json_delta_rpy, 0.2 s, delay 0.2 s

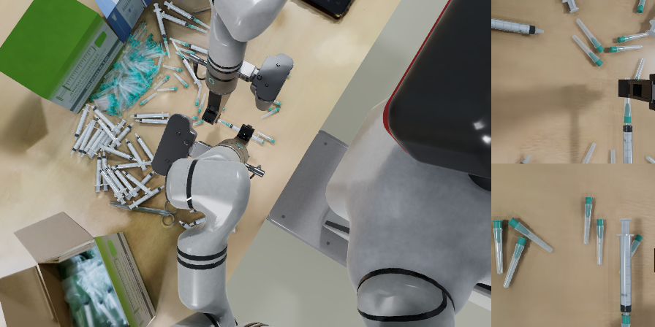R 320 50 45, 0 31 -95, -9 95 30, 4. L 236 70 73, 3 -32 -95, 9 -94 32, 18. Camera 182 154 754, 4 -8 -100, -85 -53 1

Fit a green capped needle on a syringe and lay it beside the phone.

{"right": {"position": {"x": -1.7, "y": -55.8, "z": -1.6}, "rotation": {"roll": -1.2, "pitch": -0.2, "yaw": 0.1}, "grip": 0.00}, "left": {"position": {"x": -13.3, "y": 23.5, "z": -6.2}, "rotation": {"roll": 4.4, "pitch": -0.6, "yaw": -8.1}}}
